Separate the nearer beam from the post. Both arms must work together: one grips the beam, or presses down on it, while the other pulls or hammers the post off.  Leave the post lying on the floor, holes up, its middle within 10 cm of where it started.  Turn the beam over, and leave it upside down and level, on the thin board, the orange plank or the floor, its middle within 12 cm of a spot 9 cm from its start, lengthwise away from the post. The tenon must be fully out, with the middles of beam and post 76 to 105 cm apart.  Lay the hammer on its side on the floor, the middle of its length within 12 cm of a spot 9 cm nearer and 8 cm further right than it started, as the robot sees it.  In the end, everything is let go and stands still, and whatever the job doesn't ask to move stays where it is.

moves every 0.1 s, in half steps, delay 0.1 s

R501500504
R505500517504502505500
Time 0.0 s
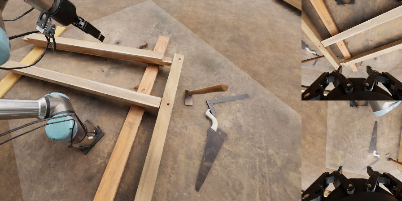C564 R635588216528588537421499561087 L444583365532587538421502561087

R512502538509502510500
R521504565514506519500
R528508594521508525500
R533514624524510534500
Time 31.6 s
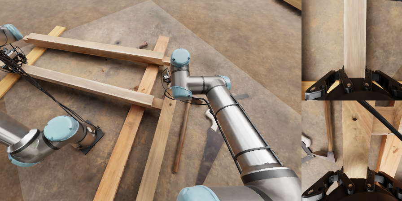C564 R536663357511597523404504527071 L273671391500600499473499404063

R517498495 L479496507
R517498495 L477496507
R513496496 L476496512
R510500497 L473498515
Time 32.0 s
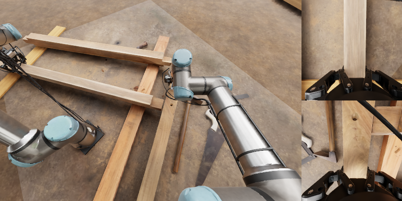C564 R538663356511597523404505528071 L271671392500600499473499404063

R506502498 L471498520
R504506499501502502490 L470498524
R502512499 L469498529503502501490
R502516499 L469498533
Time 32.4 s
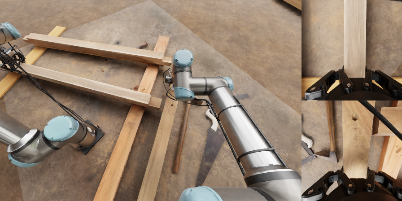C564 R539663356511597523404504528071 L268671394500600499473499404063

R502518499499502504490 L469496535
R503522501 L469496535
R502526499 L469496535500502500490
R502526499 L471498534
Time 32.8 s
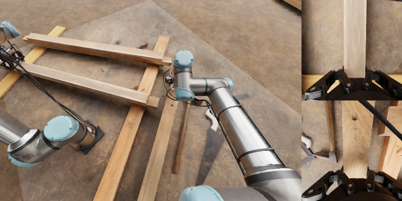C564 R539665356510597523404503528071 L265671398500600499472500404063

R500526500 L471500534500502500490
R500522500499502503490 L476500529
R500522500 L477500526
R500520500 L478500524503502501490
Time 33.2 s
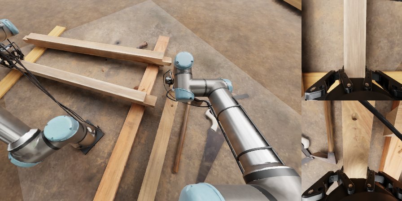C564 R539667356510597523404503528071 L262671401501600499472499404063

R500520500497502503490 L480500523
R499516498 L483500518
R499516498 L485500517
R499514498 L485498517
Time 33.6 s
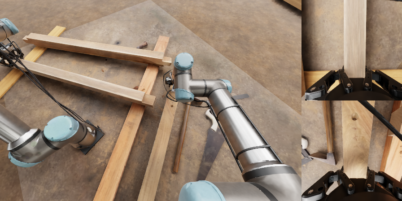C564 R539669356509597522404502529071 L261672404501600499471499404063

R499514498 L485498517501502502490
R499514498 L485498517
R499512498499500503490 L488498514
R499512498 L490498514
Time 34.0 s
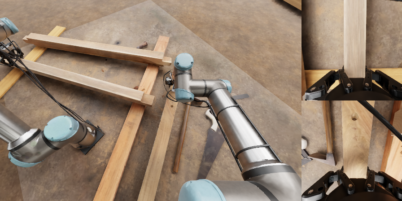C564 R540670356509597522404502529071 L259672405501600499471499404063

R499512498 L490500514
R499514498 L490500514
R499514498 L490500514
R499514498 L492498513
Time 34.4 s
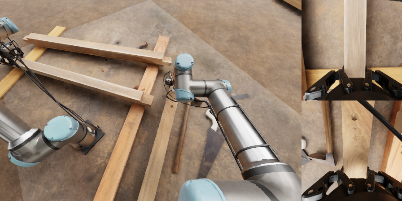C564 R539670356508597522404502529071 L259672407500600499470499405063

R499512498 L491498511
R499512498 L493498511
R499512498 L492498509503502501490
R499512498499500503490 L492498509
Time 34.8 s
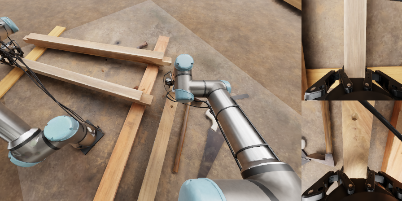C564 R539671357508597522404502529071 L258672408500600499470499405063

R499514498 L493500511
R499514498 L493500511
R499514498 L493500511
R499512498 L493500511
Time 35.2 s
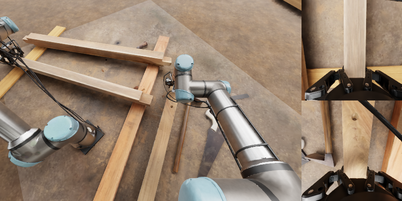C564 R539672357508597521404501529071 L258672408500600499469500405063

R499512498 L493502511
R499512498 L493502511
R499514498 L493502511
R499512498 L492502509
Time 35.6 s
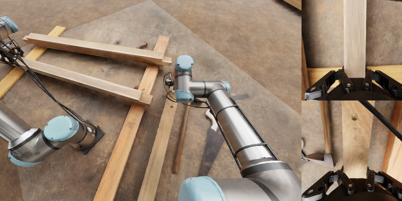C564 R539673357507597521404501529071 L257672409500600500469500405063

R499510498 L494502506
R499508498 L495502506
R499508498 L495502504
R499506498 L495502504
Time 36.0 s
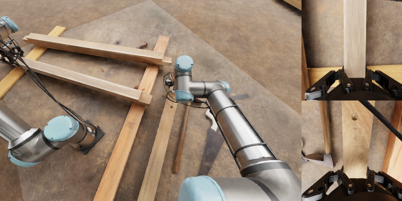C564 R539673357507597521404501529071 L257672410500600500469500405063

R499506498 L495502504
R499504498 L497502503
L497502503
L497502503
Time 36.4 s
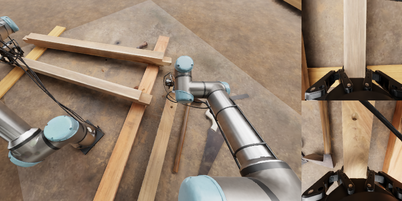C564 R540674357507597521404501529071 L257672410500600500469500405063

L497502503
L497502503
L497502503
L497502503
L497502503
R499500498499500503516 L497502503500500500524
R499500498499500503516 L497502503500500500524
R499500498499500503516 L497502503500500500524
R499500498498500501516 L497502503500500500524
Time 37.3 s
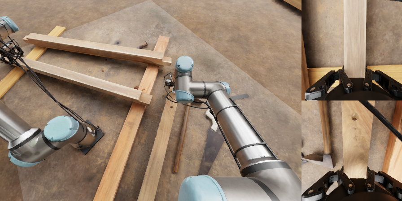C564 R539674357506598521404500529074 L257672410500600499469500405063

R499500498500500500514 L497502503500500500524
L498502501500500500508
hold
hold
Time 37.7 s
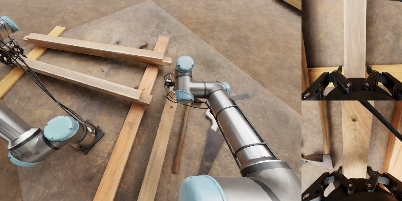C564 R539674356506598521404500529087 L257672410500600499469500405087

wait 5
R500488500 L500488500
R500476500 L500476500
R500464500 L500464500
R500456500 L500454500
R501450502 L500448500
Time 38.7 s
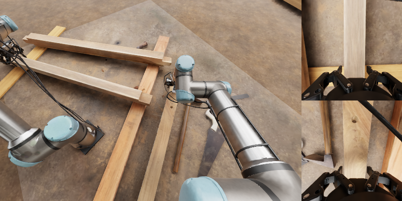C564 R539672356506598521404500529087 L257671410500600499469499405087

R501450502 L500446500
R501448502 L500446500
R501456502 L500452500
R501456502 L500452500
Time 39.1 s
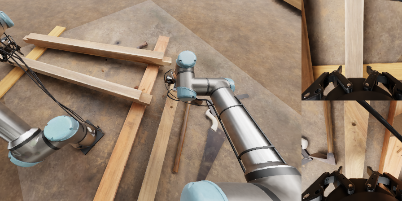C564 R539666356506598521404500529087 L257665410500600499469499405087

R500456500 L500452500
R500452500 L500450500
R500450500 L500448500
R499448503 L500446500
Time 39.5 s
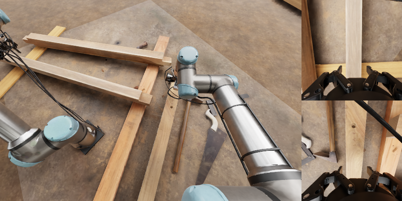C564 R539661356506598521404500529087 L257660410500600499469499405087

R499448503 L500446500
R499448503 L500444500
R501456502 L500452500
R500468500 L500464500
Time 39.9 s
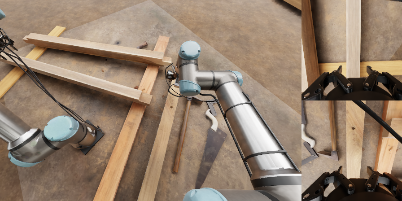C564 R539656356506598521404500529087 L256654410500600499469499405087

R500478500 L500476500
R500488500 L500486500
R501492502 L500490500
R501496502 L501494502
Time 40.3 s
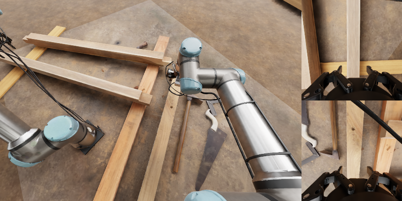C564 R539653356506598521404500529087 L256651410500600499469500405087

R501496502 L500496500
hold
hold
hold
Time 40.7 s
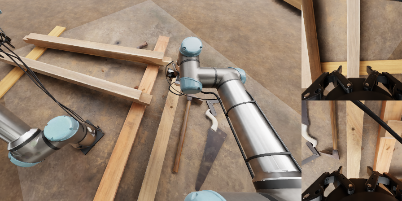C564 R539652356506598521404500529087 L256650410500600500469500405087

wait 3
R497502499498502501500
R491506497499506504500
R484510495499514511500
R472516492502524518500
R462522487502532527500
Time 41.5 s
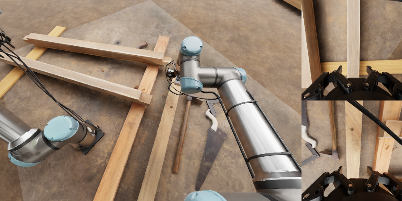C564 R538652356504598521405497532087 L256650410500600500469500405087

R453524484501542535500
R443522480501550544500
R435522474499558551500
R428520471495564556500
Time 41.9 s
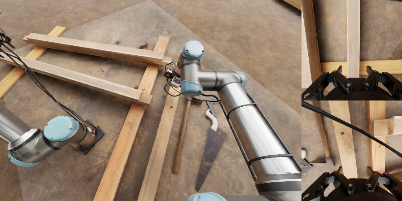C564 R533655355495598521412485546087 L256650410500600500469500405087

R420516467492570559500
R417512463486574563500
R414508460483576566500
R413502456478576570500
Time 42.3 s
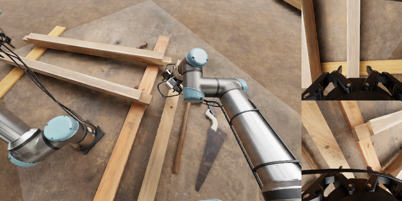C564 R524657351478595523435468569087 L256650410500600500469500405087

R411496453474576571500
R413490450471574572500
R416482447466570572500
R420478446462566571500
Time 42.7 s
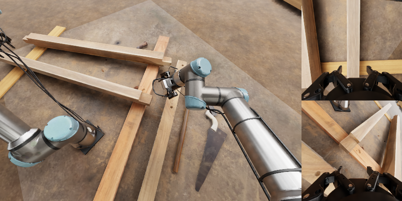C564 R513657346458587524471462588087 L256650410500600500469500405087

R426472444460562567500
R432470446459556563500
R439468448460550559500
R446468450461544554500
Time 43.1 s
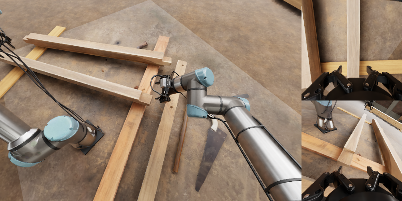C564 R504654339440577524505473596087 L256651410500600499469500405087

R454468454465538547500
R462472460469530541500
R471476467474524531500
R479482475480516523500
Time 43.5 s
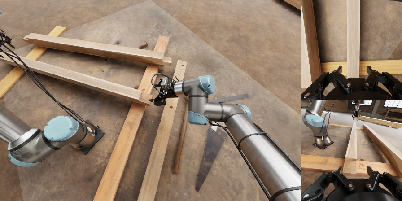C564 R498651334430567524525491596087 L256651410500600500469500405087

R488488483488510514500
R493494490492506509500
R496498495497504505500
R499498496
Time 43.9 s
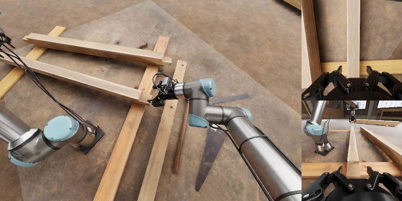C564 R496649332426563524531499595087 L256651410500600500469500405087

hold
hold
hold
hold
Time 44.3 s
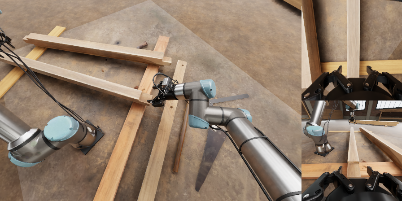C564 R496649331426562525531500595087 L256651410500600500469500405087

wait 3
R493530504
R478594511
R462656514
R457674510
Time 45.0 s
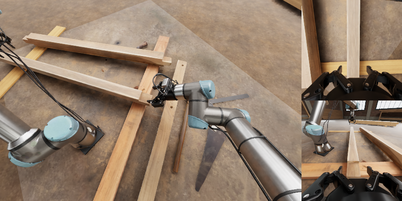C564 R496652332426562525532499595087 L256651410500600500469500405087

R466642505
R475596500
R485556499
R491530499
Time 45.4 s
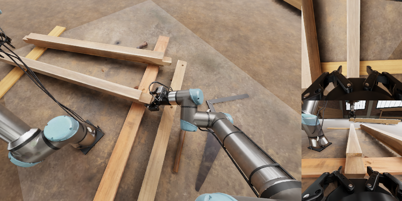C564 R492669333426562525532499595087 L256651410500600500469500405087

R495518497
R497510499
R497508499
R499504498
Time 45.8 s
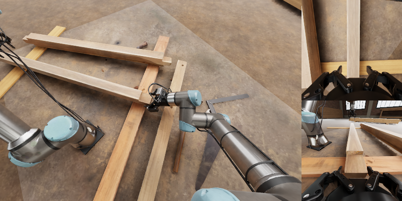C564 R491671333426562525531500595087 L256651410500600500469500405087

hold
hold
hold
hold
R500498500500498500460
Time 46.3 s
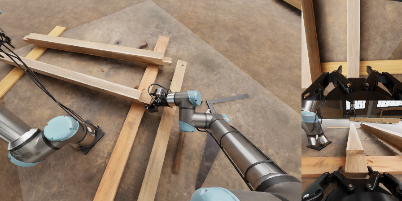C564 R491672333426562525531500595087 L256651410500600500469500405087

R500496500500498500460
R501496502500498500460
R501496502
R501494504500500500460
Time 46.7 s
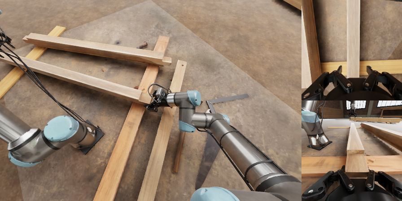C564 R491672332426562524531500595067 L256651410500600500469500405087

R501496504500500500460
R501496504500500500460
R501496504502500499460
R501496502
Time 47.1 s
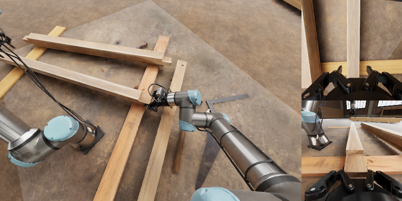C564 R491672333426563523531501595063 L256651410500600500469500405087

hold
hold
hold
R500492500
R500490500
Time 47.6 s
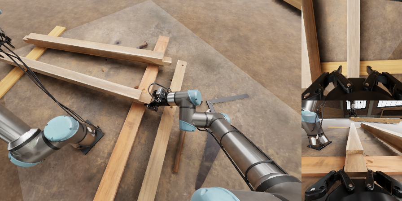C564 R491672333426562524531500595063 L256651410500600500469500405087

R501480502506500500490
R500474506513498502490
R502468512527496504490
R504462518538494507490
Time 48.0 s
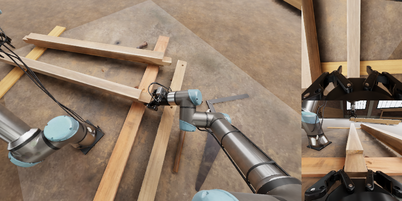C564 R491669334426562526531497595063 L256651410500600500469500405087

R503470516533494506490
R504470518540492506490
R504472518542490508490
R502480514535492506490
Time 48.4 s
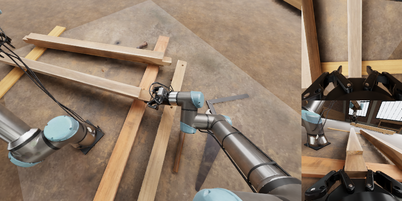C564 R492664336423555533528483594062 L256651410500600500469500405087

R503478516540490506490
R504476518542488508490
R504472520549484508490
R505470522552482506490
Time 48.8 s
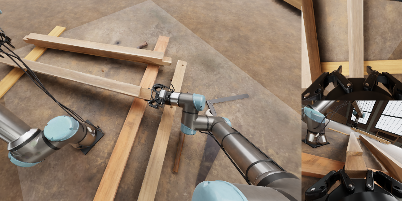C564 R492661338421547539525468591062 L256651410500600500469500405087

R505466523556480505490
R505464523558478505490
R505464523558476505490
R505464523558476503490
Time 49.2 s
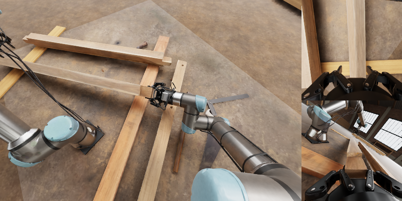C564 R492656341416534542518445582062 L256651410500600500469500405087

R507466523557474501490
R507466523557474501490
R507466521558474498490
R507466521558472496490
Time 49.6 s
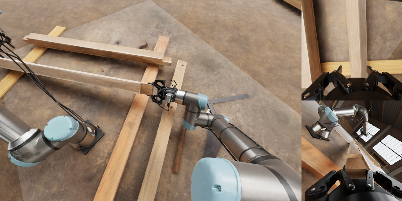C564 R493651344411524539510427567062 L256651410500600500469500405087

R506468519557472494490
R505468515557472494490
R506470511554474493490
R504468505556474493490
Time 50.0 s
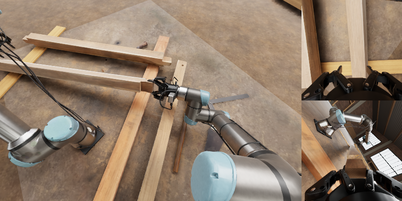C564 R493647346408517534503414551062 L256651410500600500469500405087

R502468499556474491490
R501468496555476489490
R499468492556476486490
R499464490556478486490
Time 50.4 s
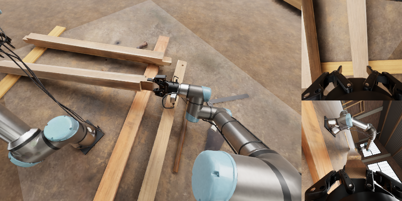C564 R493643346405514528494404529062 L256651410500600500469500405087

R498468486556478486490
R496474482556480486490
R496482482556480486490
R496488480557480488490
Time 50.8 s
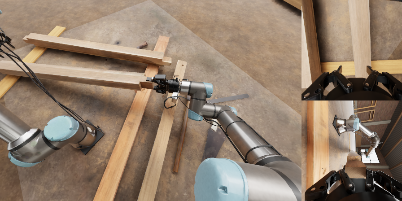C564 R493639345404514523487401504062 L256651410500600500469500405087

R496494480557478488490
R496498480557478488490
R496500480556476486490
R496500480556476484490
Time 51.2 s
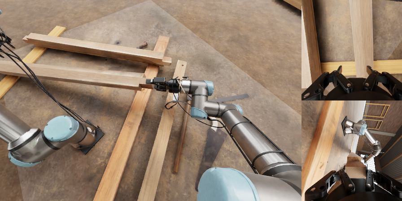C564 R492638343403515517482404479062 L256651410500600500469500405087

R496506480556474484490
R495512478553474483490
R495524478551474482490
R493532479549474482490
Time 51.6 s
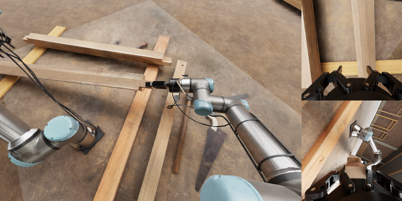C564 R492639341402518511479413456062 L256651410500600500469500405087

R495530483539478485490
R493534483539478485490
R493540483537478484490
R494538487531482486490
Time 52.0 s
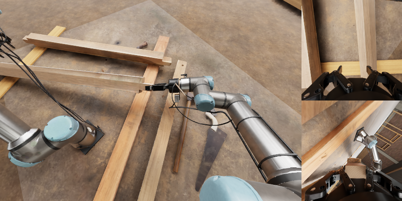C564 R492642339403523506478425438062 L256651410500600500469500405087

R494542487532482483490
R494546487534482481490
R494540487529484485490
R494544487532484481490
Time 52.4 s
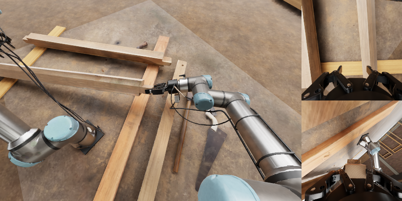C564 R492646337405530502478436426062 L256651410500600500469500405087

R496546487533484479490
R496542487527486481490
R496546489531484478490
R496546489532484475490
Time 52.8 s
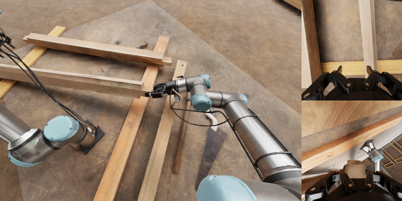C564 R492651336407537501478449417062 L256651410500600500469500405087

R495538491529486478490
R496540493530486476490
R497542497532488475490
R497536497527490479490
